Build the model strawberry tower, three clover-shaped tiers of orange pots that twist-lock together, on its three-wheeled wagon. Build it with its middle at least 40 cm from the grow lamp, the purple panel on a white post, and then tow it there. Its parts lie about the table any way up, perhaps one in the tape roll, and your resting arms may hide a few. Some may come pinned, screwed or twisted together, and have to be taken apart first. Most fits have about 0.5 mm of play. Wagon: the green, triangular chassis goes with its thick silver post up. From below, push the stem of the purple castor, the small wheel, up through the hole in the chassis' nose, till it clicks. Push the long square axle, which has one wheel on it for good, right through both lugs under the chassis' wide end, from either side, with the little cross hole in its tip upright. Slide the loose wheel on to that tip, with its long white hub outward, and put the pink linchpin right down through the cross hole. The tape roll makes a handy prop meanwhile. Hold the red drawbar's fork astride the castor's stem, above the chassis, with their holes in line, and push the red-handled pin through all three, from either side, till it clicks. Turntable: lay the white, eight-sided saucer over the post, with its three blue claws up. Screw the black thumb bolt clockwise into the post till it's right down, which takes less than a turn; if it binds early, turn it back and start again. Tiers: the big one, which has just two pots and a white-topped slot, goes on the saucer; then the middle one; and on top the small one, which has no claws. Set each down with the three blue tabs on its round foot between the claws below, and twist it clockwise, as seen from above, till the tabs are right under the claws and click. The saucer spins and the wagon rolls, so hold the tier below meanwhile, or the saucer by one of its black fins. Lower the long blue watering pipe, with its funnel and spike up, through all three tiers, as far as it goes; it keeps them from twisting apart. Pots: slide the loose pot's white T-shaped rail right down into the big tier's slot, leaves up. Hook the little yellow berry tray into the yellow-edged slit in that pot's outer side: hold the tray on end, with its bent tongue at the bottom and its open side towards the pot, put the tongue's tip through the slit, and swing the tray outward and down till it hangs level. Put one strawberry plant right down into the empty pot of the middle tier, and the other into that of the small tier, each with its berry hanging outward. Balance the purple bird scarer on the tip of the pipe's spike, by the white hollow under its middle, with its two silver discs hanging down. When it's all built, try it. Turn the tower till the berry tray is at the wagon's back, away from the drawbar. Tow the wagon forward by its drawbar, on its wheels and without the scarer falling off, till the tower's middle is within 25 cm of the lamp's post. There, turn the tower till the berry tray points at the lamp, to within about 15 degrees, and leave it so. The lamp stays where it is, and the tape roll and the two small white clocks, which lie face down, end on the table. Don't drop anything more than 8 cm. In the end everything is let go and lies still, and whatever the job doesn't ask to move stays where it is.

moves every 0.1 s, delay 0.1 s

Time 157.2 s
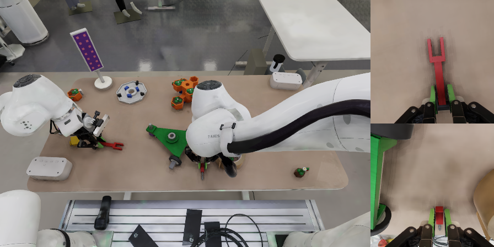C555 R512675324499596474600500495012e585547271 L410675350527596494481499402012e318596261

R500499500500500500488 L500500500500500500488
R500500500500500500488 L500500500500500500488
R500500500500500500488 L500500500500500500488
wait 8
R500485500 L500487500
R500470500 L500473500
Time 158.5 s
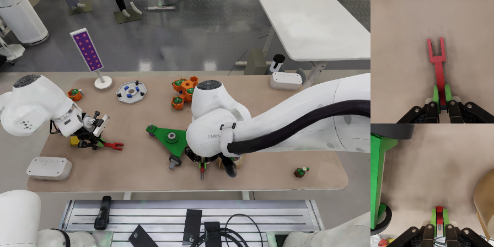C555 R511674324498597474600500495012e585547269 L410674350527596494481499402012e318595262

R496459501503489499490 L508460505499503499490
R492461502506479498490 L516457509499506497490
R481472505508473497490 L531463518498509495490
R477478508508472497490 L539470523497510495490e512489551
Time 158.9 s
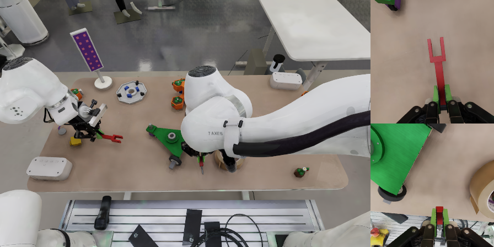C555 R507658325506598482598498521012e586546265 L416658354530595493474501403012e321593268

R473487509508471497490 L543477527496511494490e517488556
R472492509508470497490 L543479528497512494490
R472494508508469497490 L539484526498510494490
R473495507509469497490 L535489523497509495490
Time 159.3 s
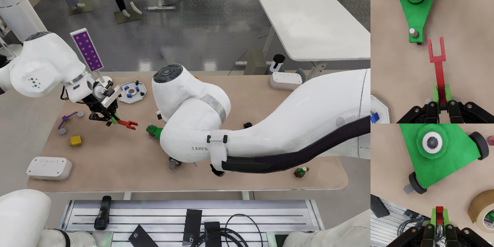C555 R496653328514599498579490561012e582547268 L434650364535592484459500409012e327590288

R473497507509469497490 L528499518498507496490
R473499506509469497490 L523506516498505497490
R473500506509469498490 L512515508499503498490
R473500506509469498490 L504517505
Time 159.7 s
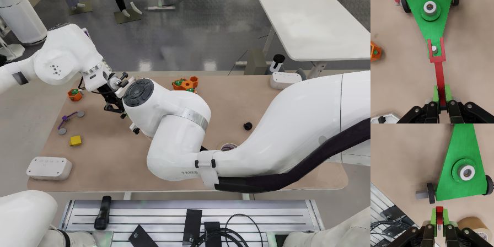C555 R485652331514597517542478588012e578548270 L444652370538590479452500412012e333591299

R473501505510469498490 L499510501
R473501506509469498490 L500503500
R472502505509469498490
R473503506509469498490
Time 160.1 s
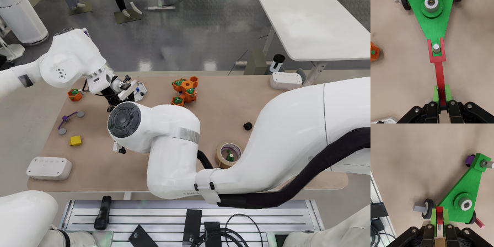C555 R473652333505594534498466594012e575549271 L444654371538590480452500412012e333592301

R471505504509469498490
R470506505509469498490
R470507506509470498490
R469509505509470498490
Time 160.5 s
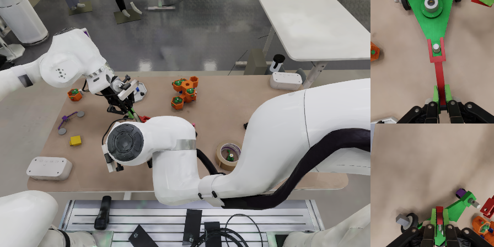C555 R461653335490589545456455578012e573551274 L444654370538590480452500412012e333592300

R470512507508472499490
R471514511507474499490
R482512518505479499490
R491508521505483499490
